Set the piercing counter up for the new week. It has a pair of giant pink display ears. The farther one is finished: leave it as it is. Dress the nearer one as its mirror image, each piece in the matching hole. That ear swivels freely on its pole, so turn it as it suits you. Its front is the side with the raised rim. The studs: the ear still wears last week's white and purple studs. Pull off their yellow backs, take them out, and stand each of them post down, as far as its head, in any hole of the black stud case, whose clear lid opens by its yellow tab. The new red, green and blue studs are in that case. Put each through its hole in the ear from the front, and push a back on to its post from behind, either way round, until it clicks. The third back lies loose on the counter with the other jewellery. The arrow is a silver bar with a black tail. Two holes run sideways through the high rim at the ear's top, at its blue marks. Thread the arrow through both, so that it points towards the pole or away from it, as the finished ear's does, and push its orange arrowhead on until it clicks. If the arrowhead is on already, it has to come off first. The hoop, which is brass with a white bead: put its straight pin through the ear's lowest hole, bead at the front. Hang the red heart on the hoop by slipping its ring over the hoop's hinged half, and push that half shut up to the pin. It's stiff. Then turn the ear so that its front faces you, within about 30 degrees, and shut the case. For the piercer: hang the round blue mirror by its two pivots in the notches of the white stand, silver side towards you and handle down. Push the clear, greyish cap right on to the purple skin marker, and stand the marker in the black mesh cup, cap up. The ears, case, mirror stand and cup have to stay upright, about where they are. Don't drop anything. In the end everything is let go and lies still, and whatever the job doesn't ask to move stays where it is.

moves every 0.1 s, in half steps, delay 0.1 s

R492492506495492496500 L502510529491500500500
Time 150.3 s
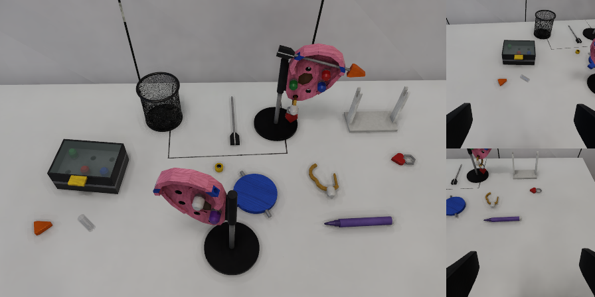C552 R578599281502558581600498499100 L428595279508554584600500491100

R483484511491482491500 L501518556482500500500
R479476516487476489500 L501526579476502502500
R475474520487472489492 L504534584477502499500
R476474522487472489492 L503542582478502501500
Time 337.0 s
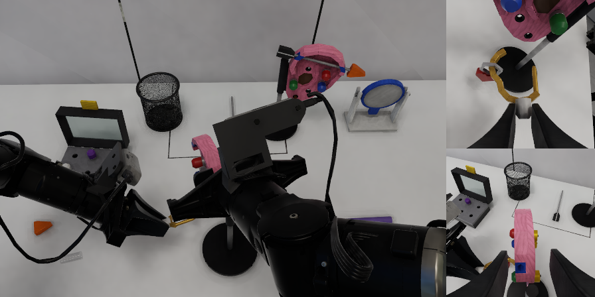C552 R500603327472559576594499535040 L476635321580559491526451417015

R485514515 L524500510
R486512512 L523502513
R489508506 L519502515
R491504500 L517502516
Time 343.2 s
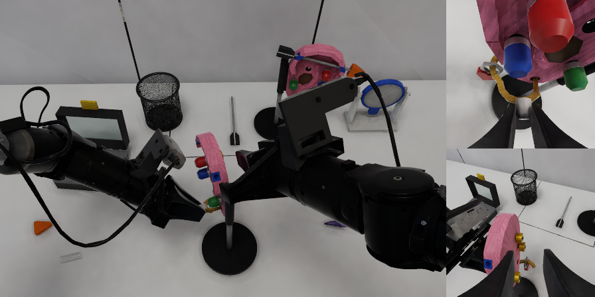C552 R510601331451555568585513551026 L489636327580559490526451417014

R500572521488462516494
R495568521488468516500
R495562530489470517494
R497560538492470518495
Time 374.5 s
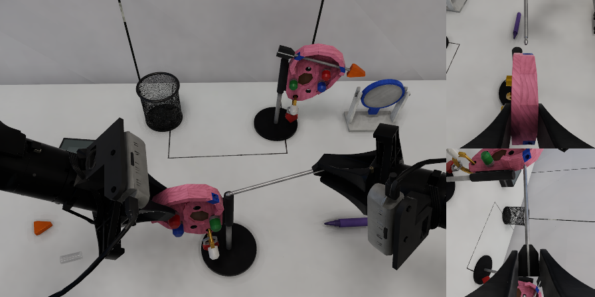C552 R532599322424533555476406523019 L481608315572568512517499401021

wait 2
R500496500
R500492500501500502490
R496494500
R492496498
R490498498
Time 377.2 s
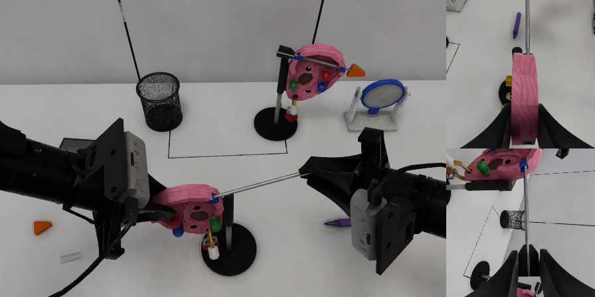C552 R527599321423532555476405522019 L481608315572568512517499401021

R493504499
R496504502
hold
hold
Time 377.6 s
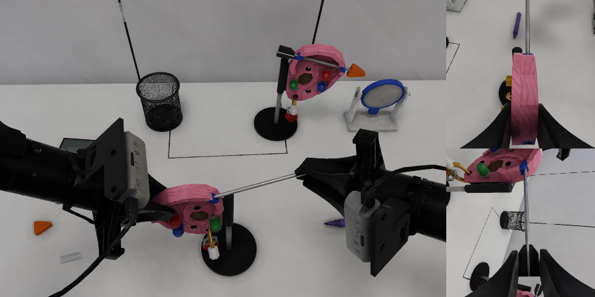C552 R526599320423532556476405522019 L481608315572568512517499401021

hold
hold
hold
hold
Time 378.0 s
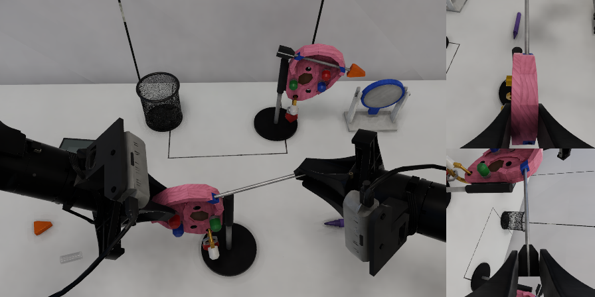C552 R526599321423532556476405523019 L481608315572568512517499401021

hold
R500498500498498501490
R500498500498496501490
R478502496
R460504492
R465504494
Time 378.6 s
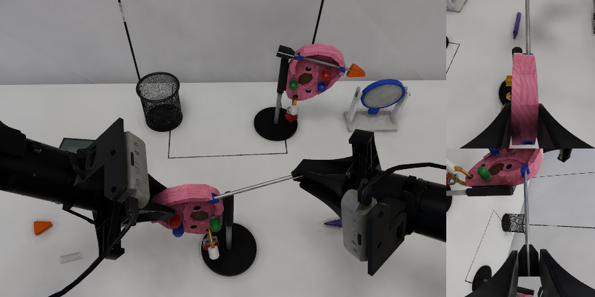C552 R524600320422533554477406524019 L481608315572568512517499401021

R468506495
R467506493
R467508493
R476506497
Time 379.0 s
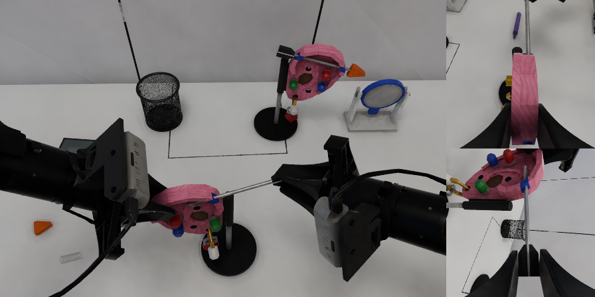C552 R518601319422533554476406523019 L481608315572568512517499401021

R480504497
R483504498
R485504497
R485504497
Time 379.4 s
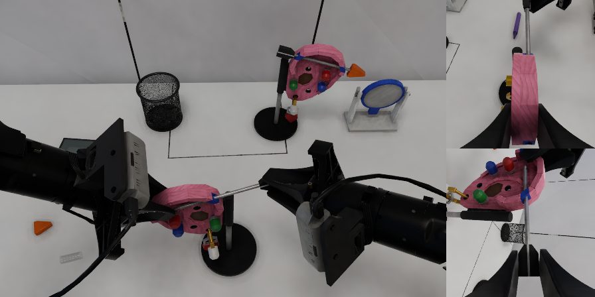C552 R514602319422533554477406523019 L481608315572568512517499401021

R485504497
R483504498
R488502499
R494500501
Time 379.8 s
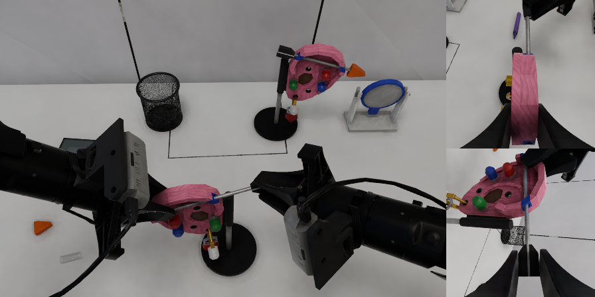C552 R512603318422533554477406524019 L481608315572568512517499401021

hold
hold
hold
R493500499
R487502498
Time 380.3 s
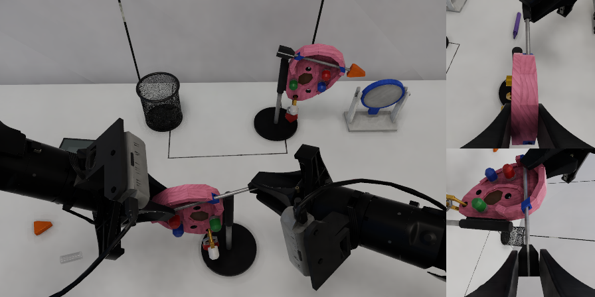C552 R511603318422533554477406523019 L481608315572568512517499401021

R490502498
R490502498
R488502499
R490502498
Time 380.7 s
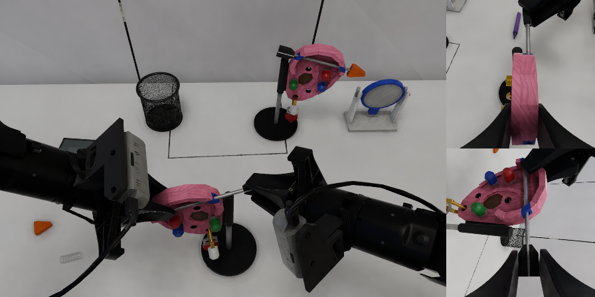C552 R509603318422533554476406523019 L481608315572568512517499401021

R488502499
R487502498
R490502498
R495500498
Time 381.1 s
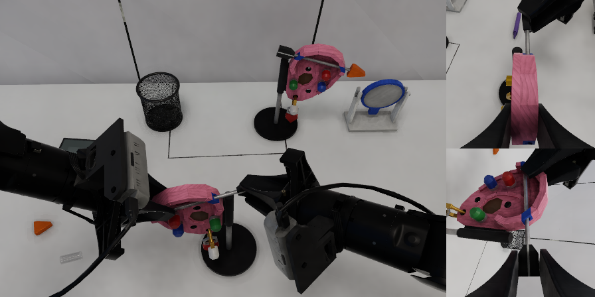C552 R507604317422533554476406523019 L481608315572568512517499401021

hold
hold
hold
R490502498
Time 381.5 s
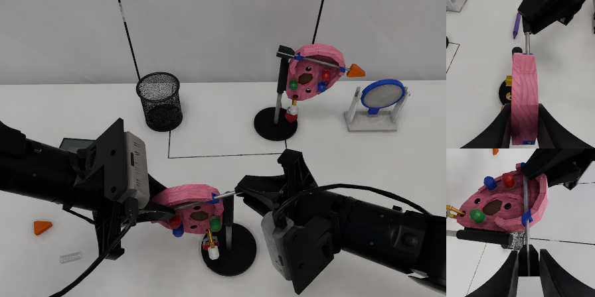C552 R507604317422533554476406523019 L481608315572568512517499401021

R485504497
R480504497
R487502498
R487502498
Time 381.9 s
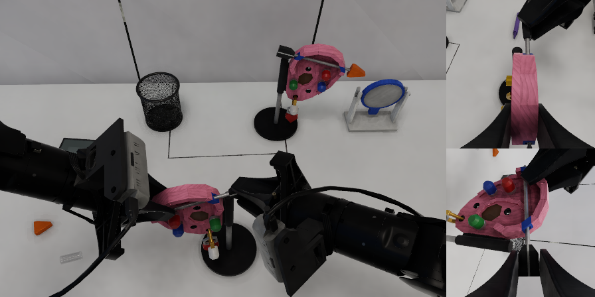C552 R504604317422533554476406523019 L481608315572568512517499401021

R487504498
R485504497
R485504497
R490502498
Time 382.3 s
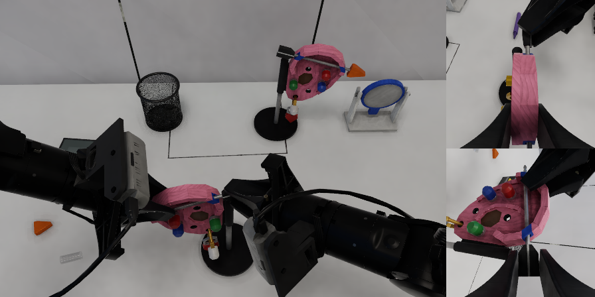C552 R502605317422533554476406523019 L481608315572568512517499401021

R496502500
hold
hold
hold
L500500500500500500516
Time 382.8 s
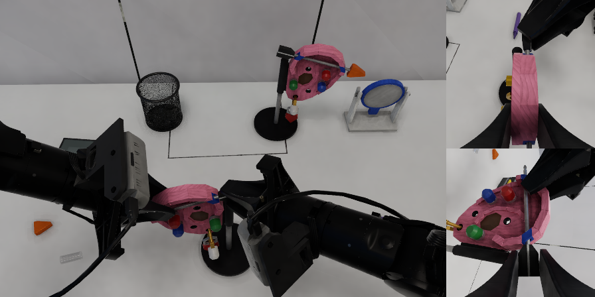C552 R501605316422533554476406523019 L481608315572568512517499401021

L500500500500500500516
L502500499502502499509
hold
hold
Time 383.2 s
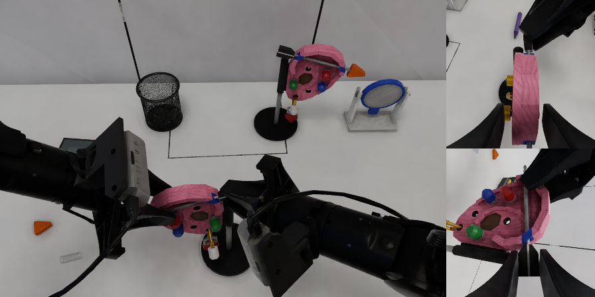C552 R501605316422533554476406523019 L481609315572568512518498402036

hold
hold
hold
L474484498499500503500
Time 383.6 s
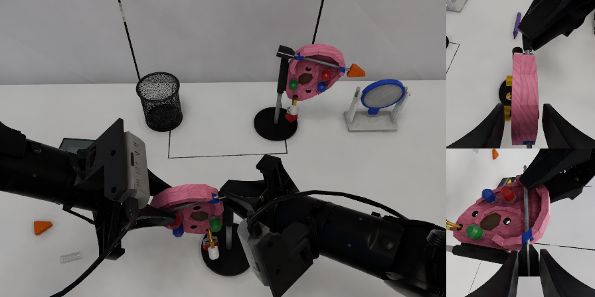C552 R501605316422533554476406523019 L481609315572568512517499401036

L447472499498498508500
L436462495498500510500
L431482503496498522500
L427508512493496533500
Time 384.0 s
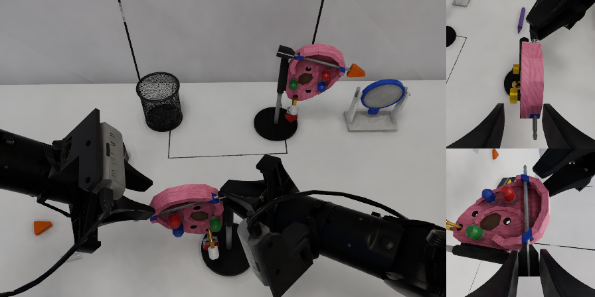C552 R501605316422533554476406523019 L474605316569571513519499402036

L443516512493496529500
L443528517491496530500
L440542523488494533500
L448538521488494529500
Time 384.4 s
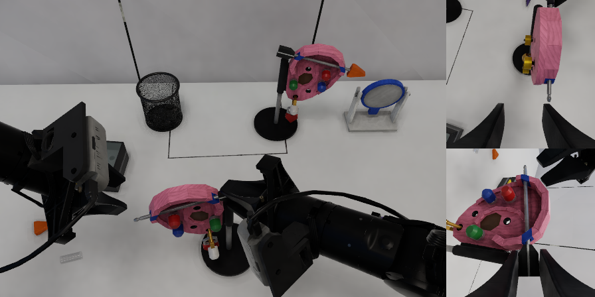C552 R501605316422533554476406523019 L464608319557581513521501402036

L443544521489496531500
L441550525488496533500
L446546522489496531500
L442550524490494532500
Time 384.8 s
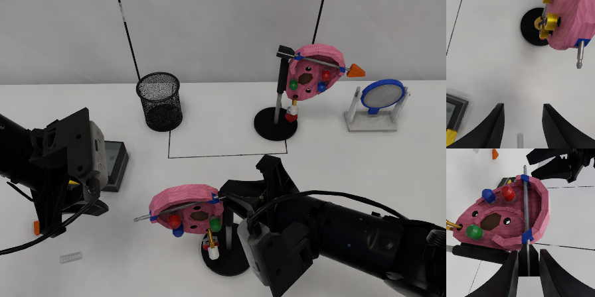C552 R501605316422533554476406523019 L455615322542590509523499403036

L436554525491494534500
L442548524492494532500
L439550526492496532500
L434552526493496533500
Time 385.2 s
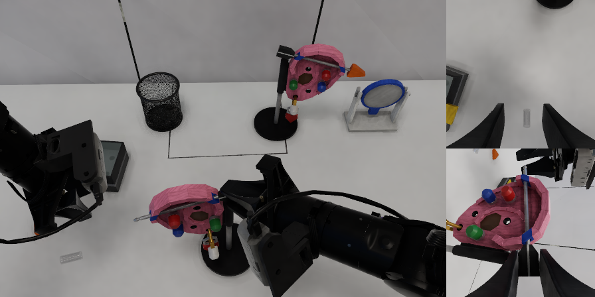C552 R501605316422533554476406523019 L447623324526596503525496403036

L438548524494496531500
L433548522495494532500
L427548521494494535500
L433544520495496532500
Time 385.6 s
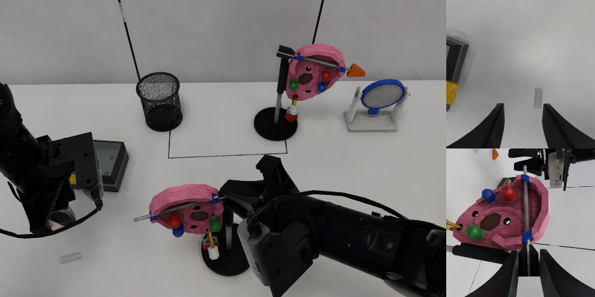C552 R501605316422533554476406523019 L437632326510599498527495404036

L430544517496496534500
L430540517496496534500
L432538516496496531500
L451524515498496522500
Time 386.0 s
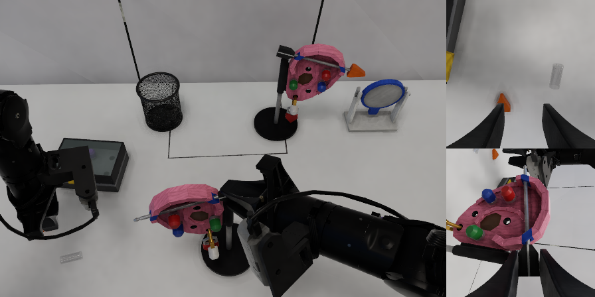C552 R501605316422533554476406523019 L427639328492599493529496405036

L458520515499496519500
L462518514500498518500
L462518514500498518500
L465516512500498516500
